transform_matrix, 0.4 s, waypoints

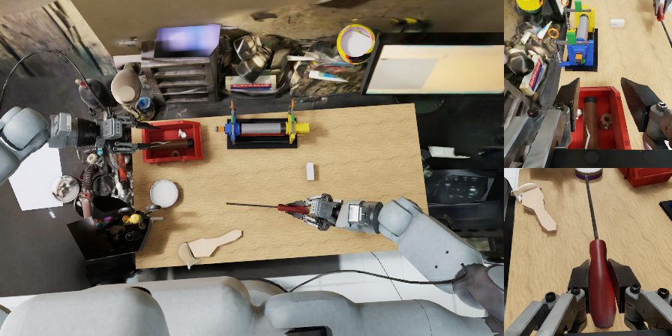R 224 -265 237, 19 79 -59, 98 -22 3, 20. L 421 60 326, 0 -88 -47, -100 1 -1, 41. Camera 145 -157 1460, 16 -1 -99, -7 -100 0
right matrix: 0.105 0.976 0.190 0.224 0.580 -0.215 0.785 -0.265 0.807 0.028 -0.589 0.237; gripper: 0.020
left matrix: -0.010 -1.000 -0.004 0.421 -0.468 0.008 -0.883 0.060 0.883 -0.007 -0.468 0.326; gripper: 0.041

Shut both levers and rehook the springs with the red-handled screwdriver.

right matrix: 0.137 0.974 0.178 0.209 0.564 -0.224 0.795 -0.266 0.814 -0.009 -0.580 0.179; gripper: 0.000
left matrix: -0.011 -1.000 -0.005 0.421 -0.468 0.009 -0.884 0.060 0.884 -0.007 -0.468 0.326
